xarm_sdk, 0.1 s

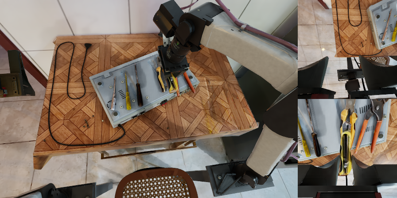R 361 -92 135, 29 3 -96, 13 -99 0, 31. L 278 359 229, 48 -1 -87, 1 -100 1, 86. Camera 46 58 589, 44 -12 -89, -13 -99 7
right.set_servo_cartesian([360.7, -92.2, 134.6, 179.8, -17.1, 7.2])
right.set_gripper_position(307)
left.set_servo_cartesian([277.9, 359.1, 229.0, 179.4, -29.0, 0.6])
left.set_gripper_position(839)

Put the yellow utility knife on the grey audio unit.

right.set_servo_cartesian([392.7, -34.5, 121.6, 179.8, -19.6, 4.4])
right.set_gripper_position(0)
left.set_servo_cartesian([277.9, 359.0, 229.1, 179.4, -29.1, 0.6])
left.set_gripper_position(850)
